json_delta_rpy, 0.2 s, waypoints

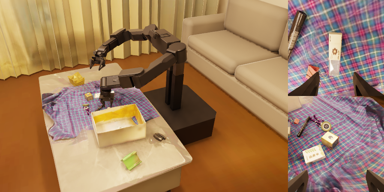R 611 -229 183, 60 62 -50, 72 -70 0, 76. L 629 131 58, 0 1 -100, -91 41 1, 44. Base. Camera 1026 1649 1200, -34 -75 -56, -91 41 0

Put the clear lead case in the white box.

{"right": {"position": {"x": 0.0, "y": 0.2, "z": 0.0}, "grip": 0.77}, "left": {"position": {"x": -0.2, "y": -1.4, "z": -13.0}}}
